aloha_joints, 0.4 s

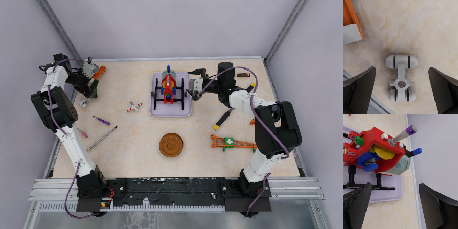R joints 14 101 62 17 -52 -68, 440 -77 175, 36 90 -24, 68 -7 73, 78. L joints 21 135 118 -56 25 57, 490 444 49, 39 -31 -87, -64 -77 -1, 85. Camera -114 -18 855, 49 2 -87, 0 -100 -2
[0.366, 2.354, 2.059, -0.984, 0.437, 0.998, 0.98, 0.242, 1.764, 1.074, 0.294, -0.907, -1.183, 0.89]

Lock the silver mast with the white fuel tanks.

[0.359, 2.387, 2.029, -0.919, 0.439, 0.989, 0.99, 0.242, 1.764, 1.074, 0.294, -0.907, -1.183, 0.89]
